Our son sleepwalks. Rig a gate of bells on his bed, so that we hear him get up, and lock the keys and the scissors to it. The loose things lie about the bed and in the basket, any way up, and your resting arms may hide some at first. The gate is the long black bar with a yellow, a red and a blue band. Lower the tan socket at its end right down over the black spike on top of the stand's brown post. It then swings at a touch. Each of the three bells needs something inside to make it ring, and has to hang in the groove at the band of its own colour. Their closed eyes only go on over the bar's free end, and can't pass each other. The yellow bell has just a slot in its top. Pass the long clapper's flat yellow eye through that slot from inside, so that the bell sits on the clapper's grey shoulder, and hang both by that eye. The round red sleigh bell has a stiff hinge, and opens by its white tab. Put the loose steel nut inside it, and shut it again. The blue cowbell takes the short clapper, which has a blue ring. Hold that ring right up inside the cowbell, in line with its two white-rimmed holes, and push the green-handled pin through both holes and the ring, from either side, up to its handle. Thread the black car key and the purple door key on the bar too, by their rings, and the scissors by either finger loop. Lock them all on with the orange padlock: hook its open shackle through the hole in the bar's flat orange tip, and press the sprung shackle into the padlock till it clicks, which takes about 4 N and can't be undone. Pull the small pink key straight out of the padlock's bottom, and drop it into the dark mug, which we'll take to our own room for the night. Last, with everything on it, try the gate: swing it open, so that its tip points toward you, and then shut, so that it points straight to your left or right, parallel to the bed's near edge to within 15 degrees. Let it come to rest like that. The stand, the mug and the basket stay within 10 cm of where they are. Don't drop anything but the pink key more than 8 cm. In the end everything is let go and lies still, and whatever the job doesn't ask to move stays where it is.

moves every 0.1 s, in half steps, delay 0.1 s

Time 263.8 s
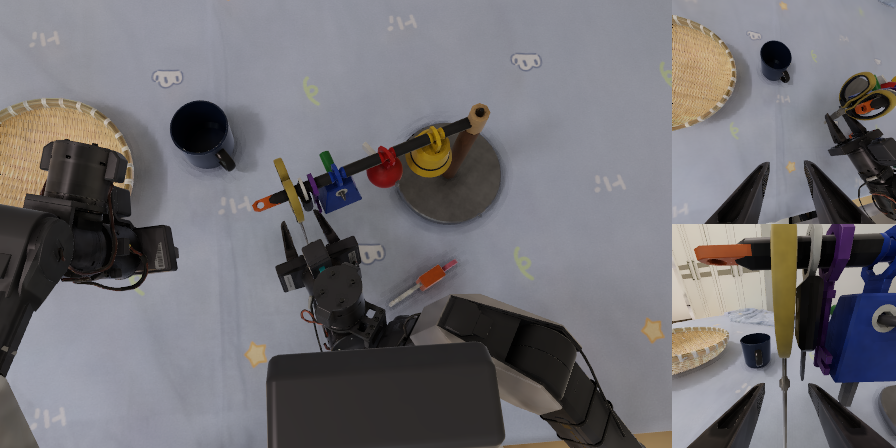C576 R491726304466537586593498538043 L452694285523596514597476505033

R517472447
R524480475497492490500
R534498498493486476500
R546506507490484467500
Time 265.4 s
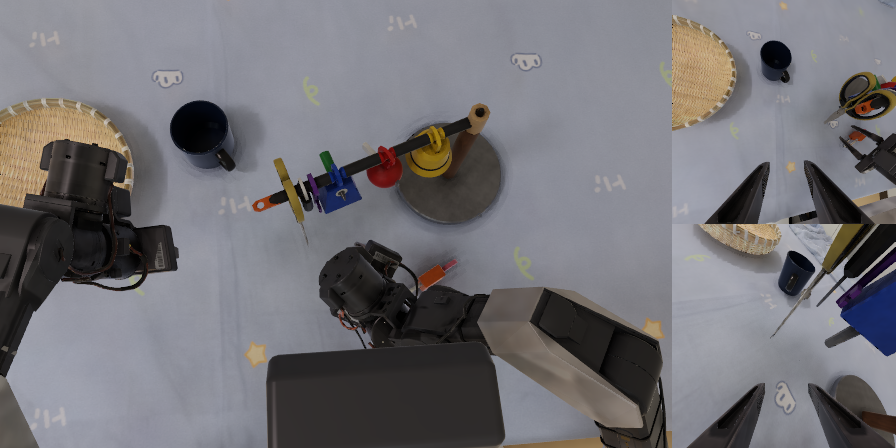C576 R509733291479582554542458580044 L452694285523596514597476505033

R516492497490478471500
R518494497490478471500
R520498495490478471500
R522500493490478471500
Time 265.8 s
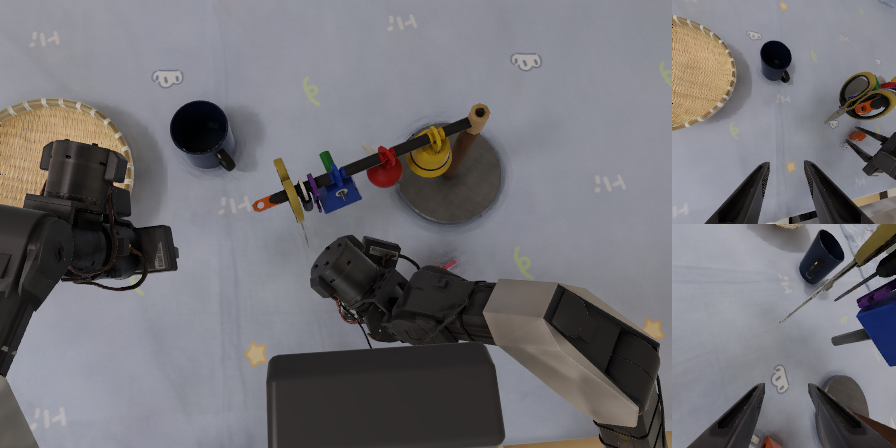C576 R513732290489588545519457588044 L452694285523596514597476505033

R526502494490478471500
R528506496490478471500
R530508494488478469500
R532510494488476469500
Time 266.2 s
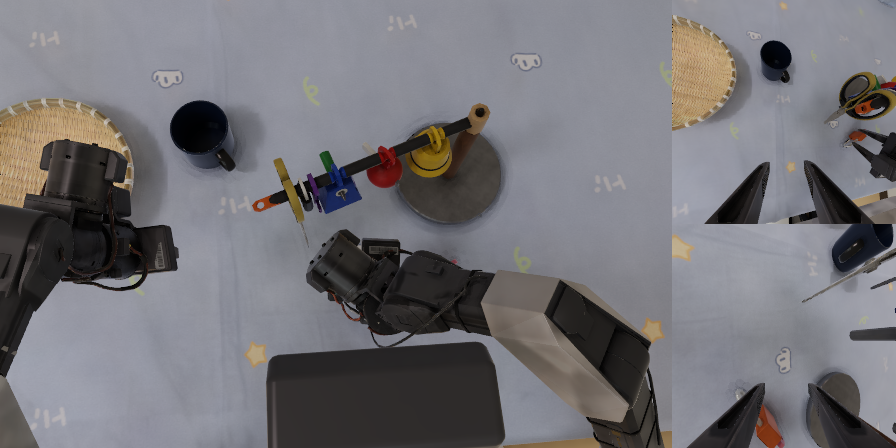C576 R519733288501593537495463593044 L452694285523596514597476505033

R534512494488476471500
R536514494488478471500
R539514492490478469500
R537516492490478469500
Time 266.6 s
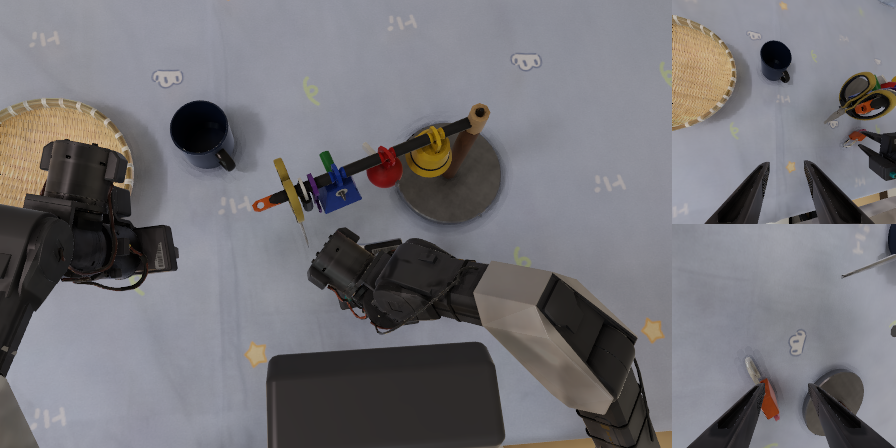C576 R526735286515594531472474592044 L452694285523596514597476505033

R533516492490480471500
R520512497493488482500
R518510497495488482500
R518508497495486480500
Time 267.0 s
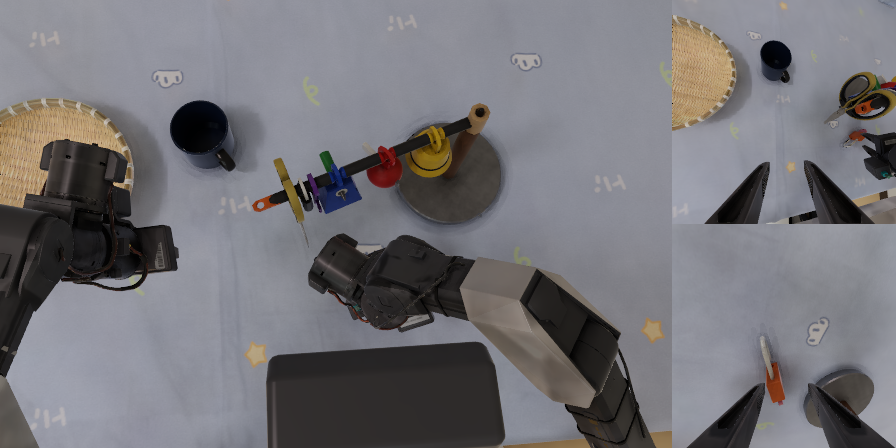C576 R531737285526592528458484590044 L452694285523596514597476505033

R516508497495488482500
R510508499497492488500
R510506499497492488500
R514504499497488484500
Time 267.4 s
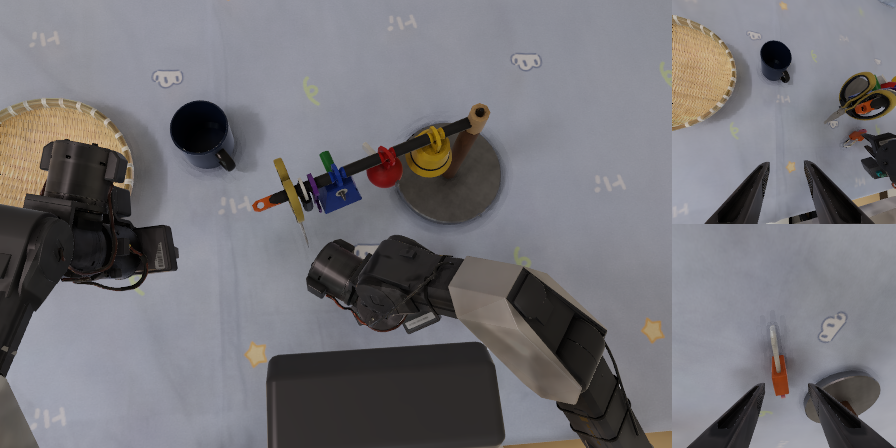C576 R534739284534590528451491587044 L452694285523596514597476505033

R514504499495488484500
R512506499495488484500
R506504500498494492500
hold
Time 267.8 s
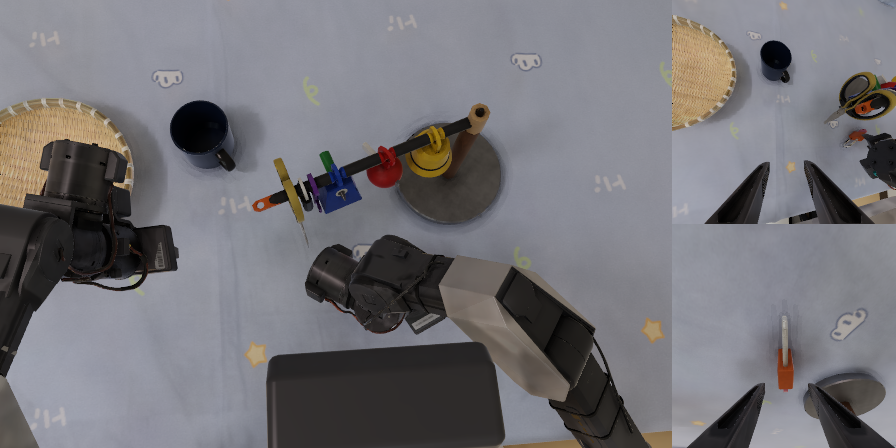C576 R536739284540587528445498583044 L452694285523596514597476505033

hold
hold
R508514506498498502500
R515528513
R523532513496502502500
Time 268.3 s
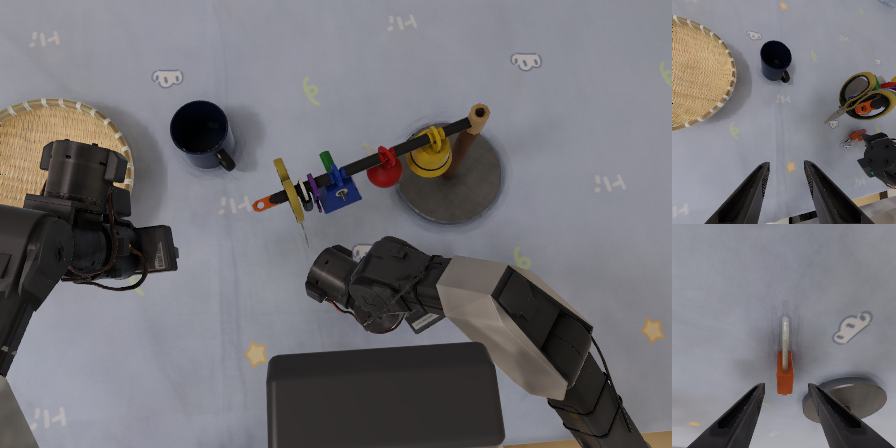C576 R537742285540587528443499582044 L452694285523596514597476505033

R519524511
R515518511498502504500
R510510507
R508508504
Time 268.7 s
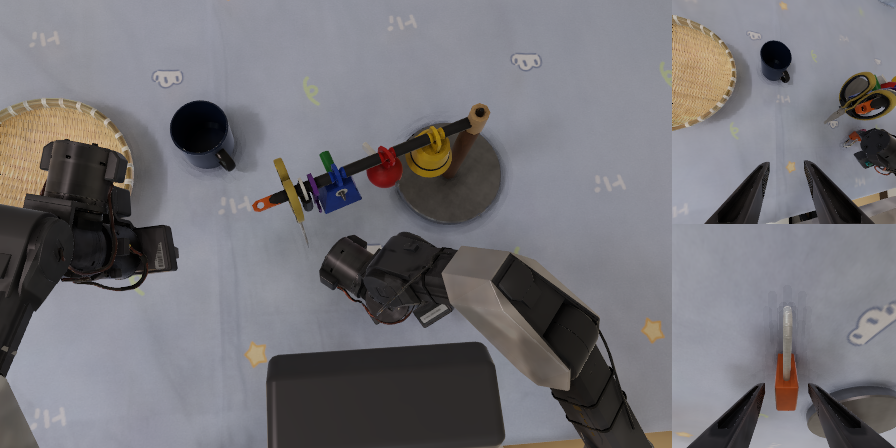C576 R540747287539588526443500583044 L452694285523596514597476505033

R504508504
R504510504
R506514504
R506514502
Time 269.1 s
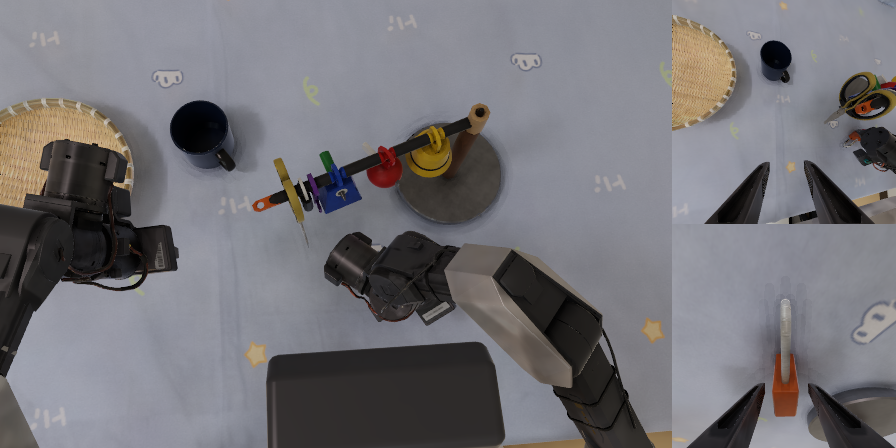C576 R541749288538589527444499583044 L452694285523596514597476505033

R506512500
R502506500
R502504500
hold
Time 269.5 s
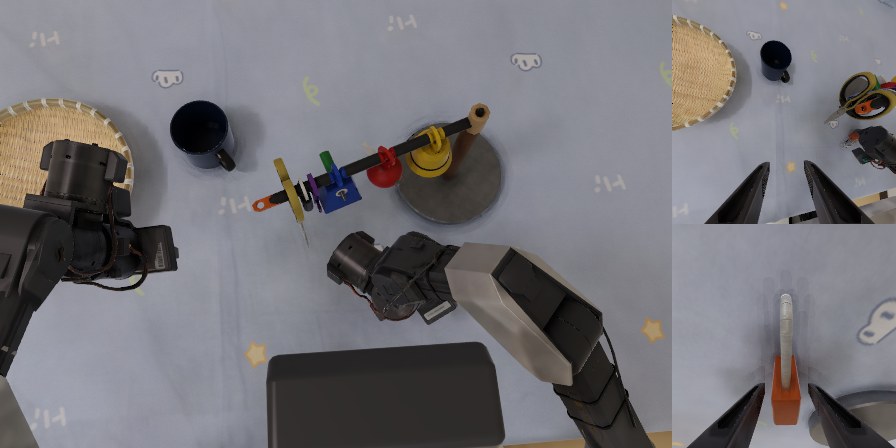C576 R541750288538589526444499583044 L452694285523596514597476505033

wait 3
R500500500498500500460
R500500498498500500460
R500500500500500500470
R500500500500500500482
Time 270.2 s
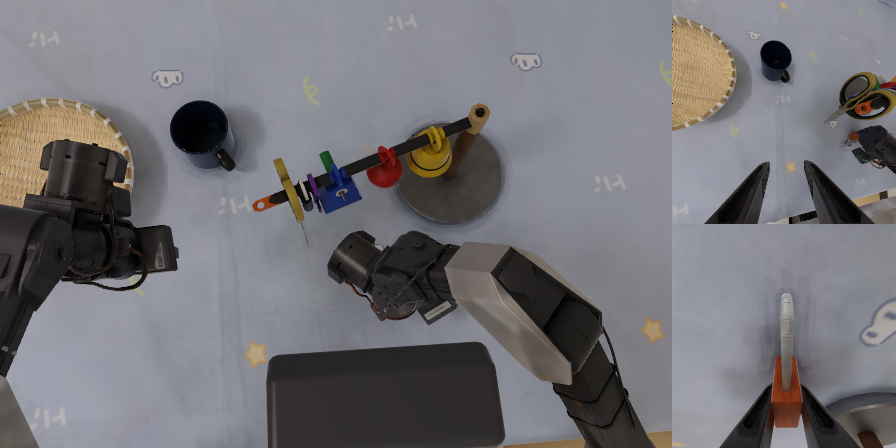C576 R541750288538589526444500583020 L452694285523596514597476505033

R500498500500500500481
R500498500500500500481
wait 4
R498478500
R496454498
R492440502
R488434501
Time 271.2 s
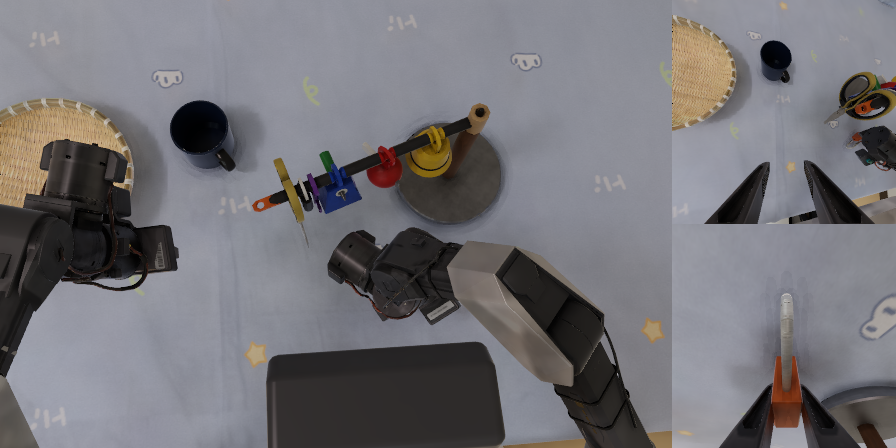C576 R542745287540588524444502583020 L452694285523596514597476505033

R490456503
R494480504
R498494502
hold
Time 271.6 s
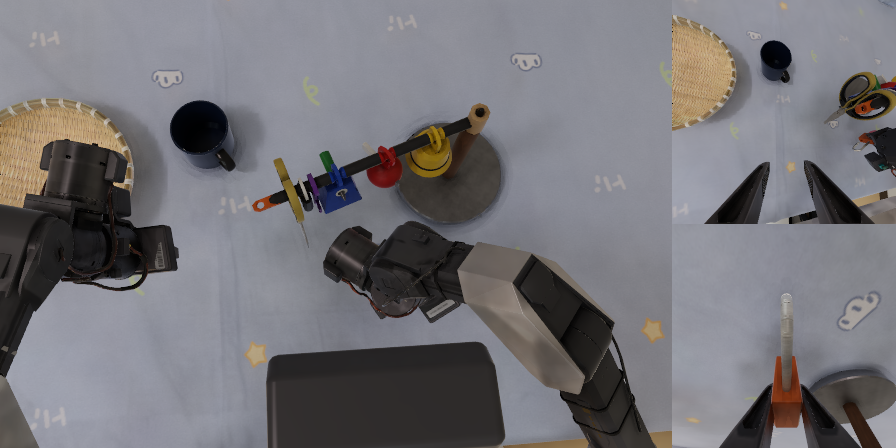C576 R541740287539589525444501583020 L452694285523596514597476505033

hold
hold
R478490501507510512490 L505502514508512494467
R458484499513518523490 L508504527515526491467
R446478501516522529490 L508506529517530489480
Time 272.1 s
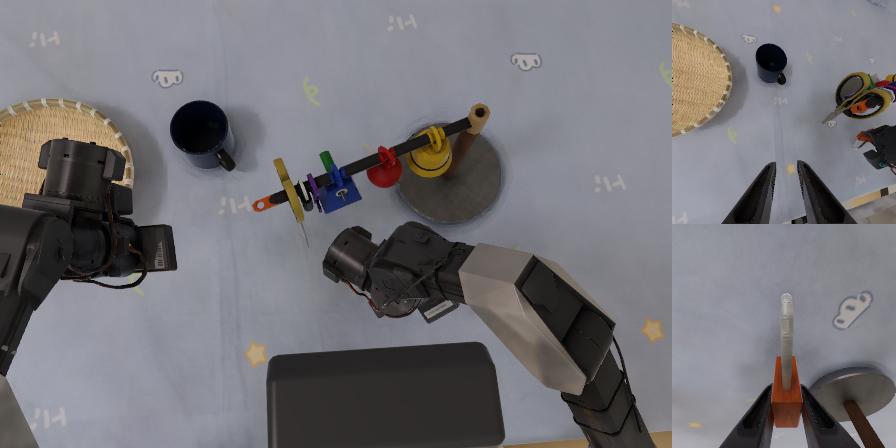C576 R539739287536590526448496585020 L452694287526595516597474498011

R444478503516522531490 L506508526517530489500
R444480503514522531490 L505508522517532489500
R444480503514522531490 L503506518517532489500
R442482502514522529490 L503506516517530489500
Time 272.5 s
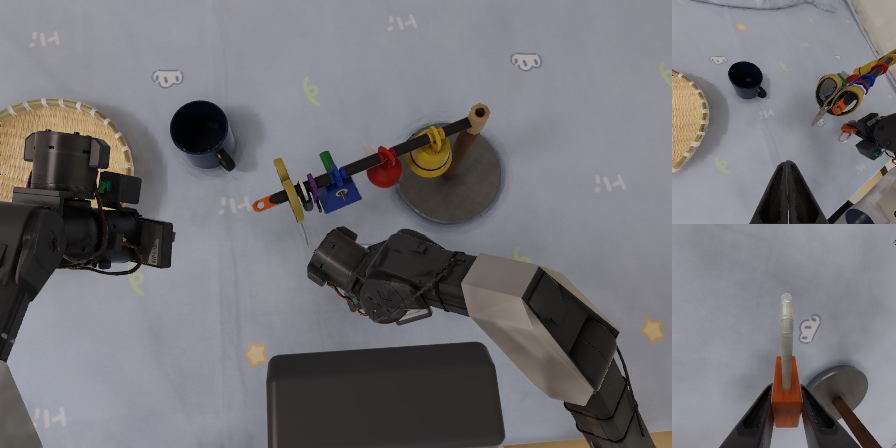C576 R527735288520593531468476592020 L454695292539590520589468468000

R442482502514522529490 L503506514517530489500
R440484500514522529490 L501506510515530489500
R442486500512524529490 L501506510515530489500
R440488498512524531490 L501508510517528487500
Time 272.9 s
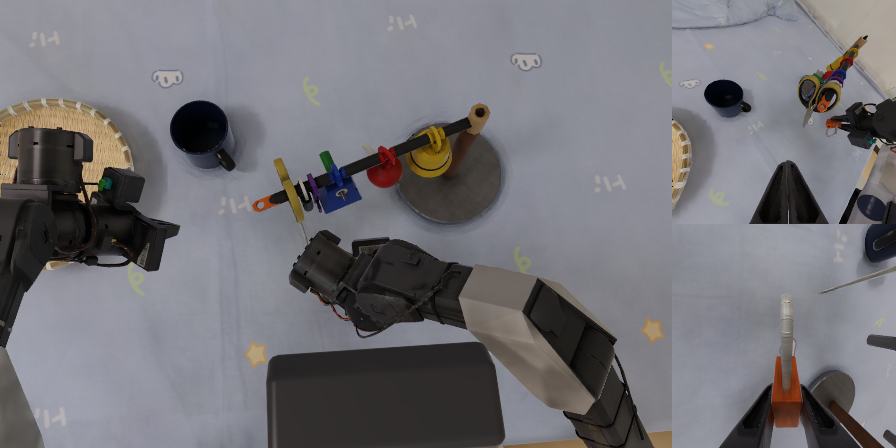C576 R518732288509592537488464593020 L455695294549584520578467447000

R440490498512522531490 L501508512519528487500
R444492495510522529490 L501510510519528487500
R446492495508522527490 L503510512519528487500
R446492495508522527490 L505512512517528485500
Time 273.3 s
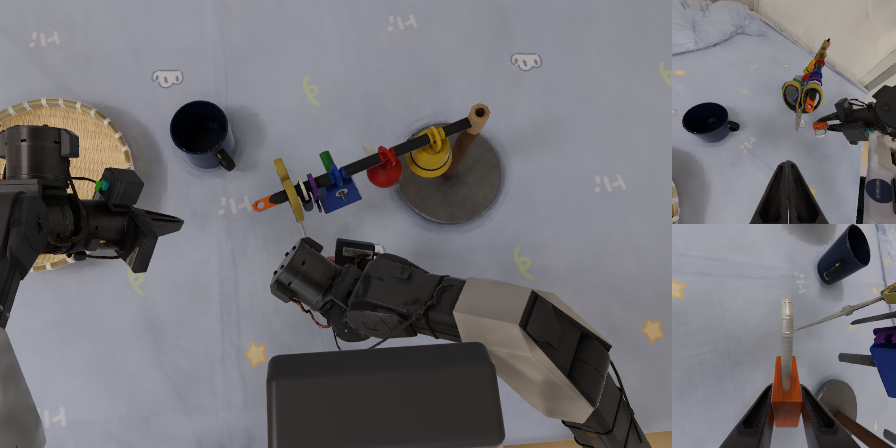C576 R506729288496590544513457589020 L456696296561576520561470427000

R444492495510524527490 L507514512519528485500
R444492493510524529490 L509516513519526487500
R444494491510522529490 L511516511519526487500
R448494493510522529490 L513516511521526485500
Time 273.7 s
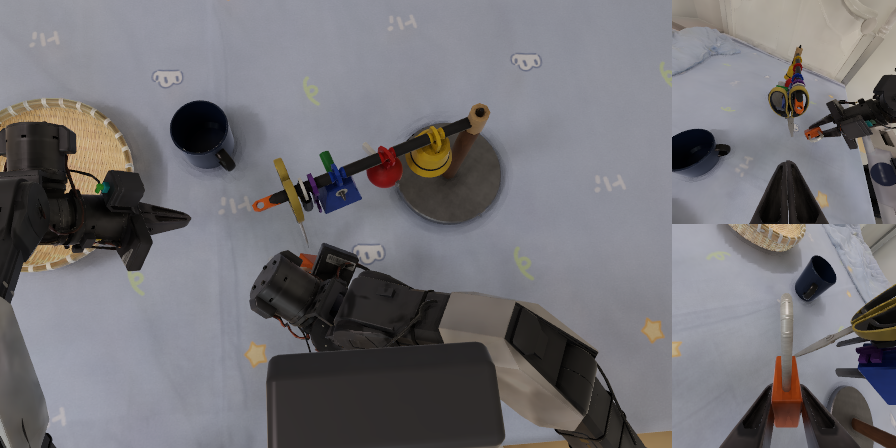C576 R495726287486584552541457580020 L459698297573566516539478411000

R452496493510522527490 L513518511521526487500
R454494495510522527490 L513518509523526487500
R454490495510522529490 L516516507523526487500
R458486499512520529490 L516516507523524487500
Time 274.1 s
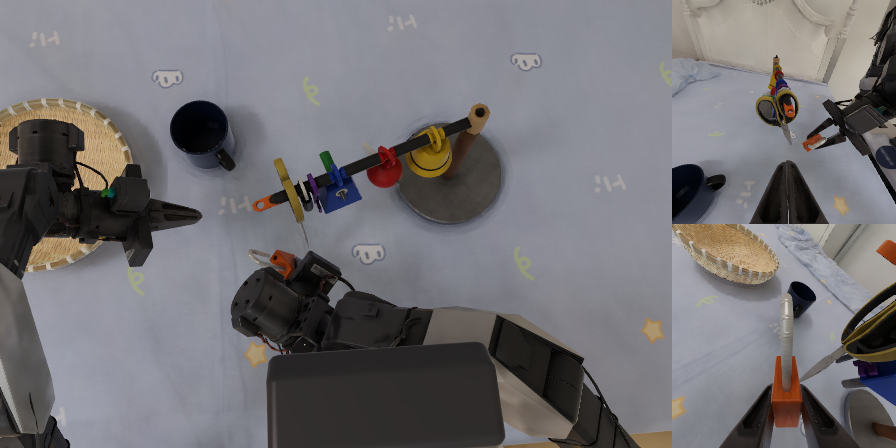C576 R486723287479576561562462568020 L461701299582557511519492402000

R460484504512520529490 L516514507523524485500
R466480506512520529490 L510510505513514491500
R465476508512520531490 L504508502
R469472512512520531490
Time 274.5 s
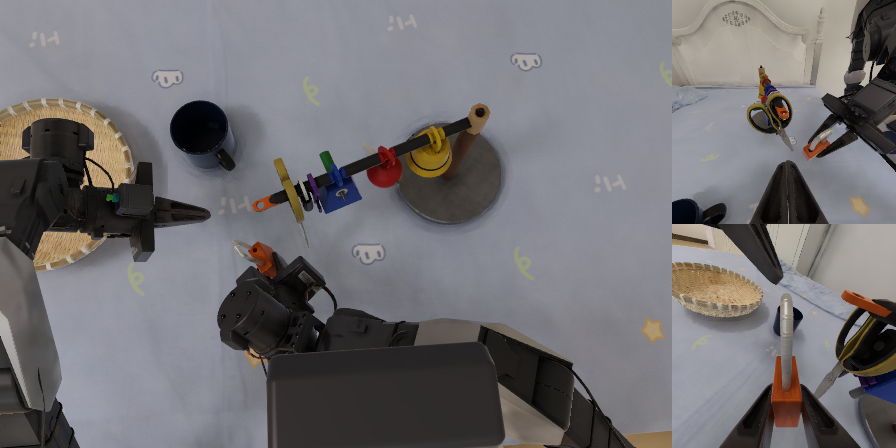C576 R479718289473565571579472555020 L463703300586551508509501400000

R471470514512518531490
R481484509507510518490
R486486507507510514490
R487484511507512516490
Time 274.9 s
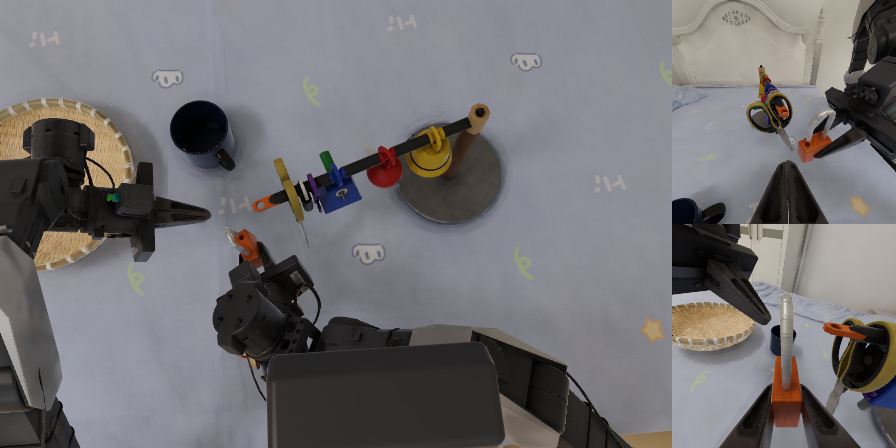C576 R475713292471556578587482545020 L463703300586551508509501400000

R485482509507512518490
R490488505505508512490
R496490506503506510490
R502492506504504508490
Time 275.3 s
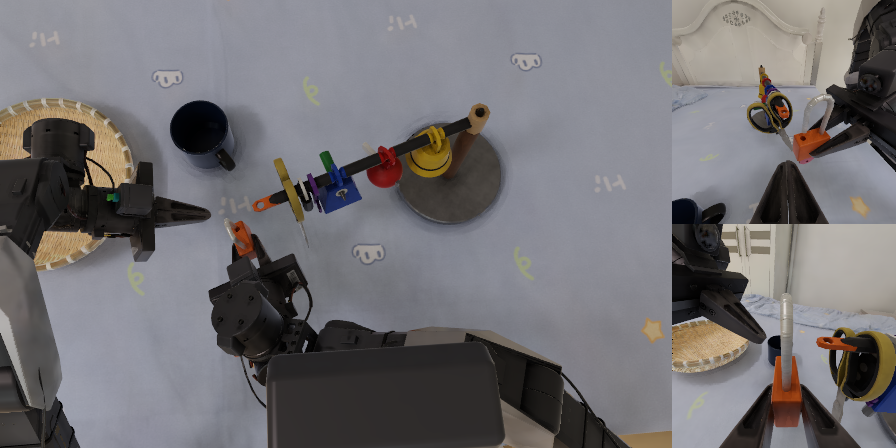C576 R473709294471550582591490539020 L463703300586551508509501400000

R506492508504506508490
R507490510502506508490
R507486512504506508490
R507484512504506508490
